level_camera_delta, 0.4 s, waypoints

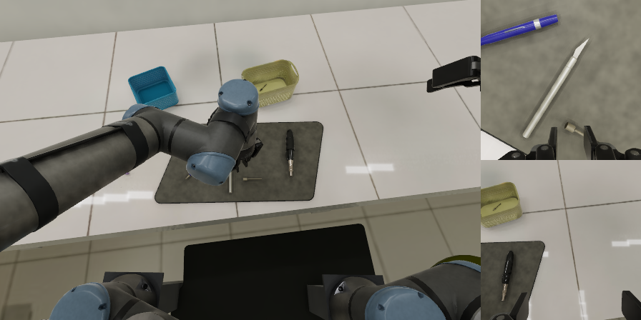R 363 329 294, 0 89 46, 100 0 0, 87. L -6 665 297, 0 100 0, 83 0 55, 29. Camera 748, -1 90 43, 100 1 0

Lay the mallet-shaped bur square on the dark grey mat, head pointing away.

L552504486500410500499
